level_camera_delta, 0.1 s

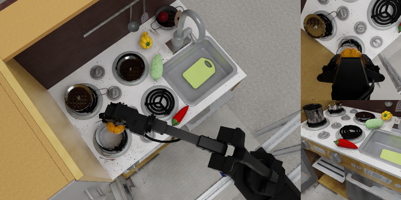R -89 909 170, -14 99 4, 96 14 -22, 52. Camera 1070, 1 97 25, 100 -1 0

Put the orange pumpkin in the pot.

R476511477500497499495
